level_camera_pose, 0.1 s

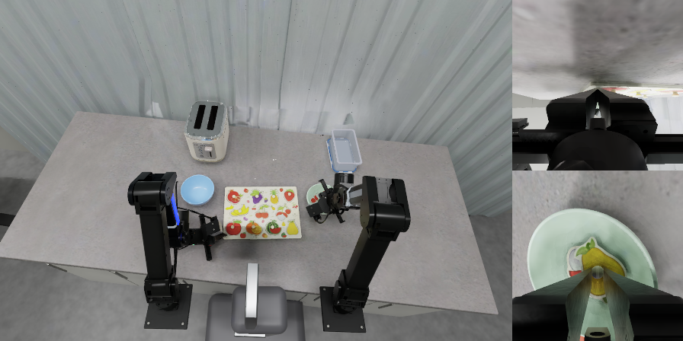R 290 999 466, -9 92 39, 42 39 -82, 11. L -98 1020 332, 80 55 22, -25 -1 97, 0. Camera 1037, 2 86 52, 100 -2 0
R573750366491592539542539418011 L475755333580555522475499597000

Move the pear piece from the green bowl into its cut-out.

R573750366491591539542539418000 L474758332576561522473500596000
